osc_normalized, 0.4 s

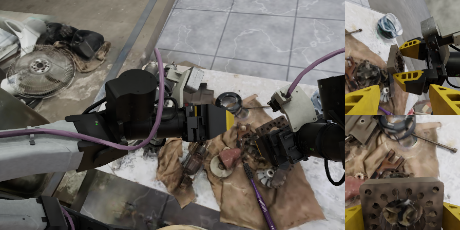R 330 -104 101, 36 44 -82, 71 -70 -6, 69. L 298 13 174, 46 -82 -34, -33 -51 79, 49. Camera 95 -23 561, 42 30 -86, 33 -93 -16

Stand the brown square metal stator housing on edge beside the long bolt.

[-0.022, 0.014, -0.005, 0.016, -0.043, 0.121, 0.41, 0.036, -0.041, -0.023, 0.002, -0.003, 0.001, -0.06]
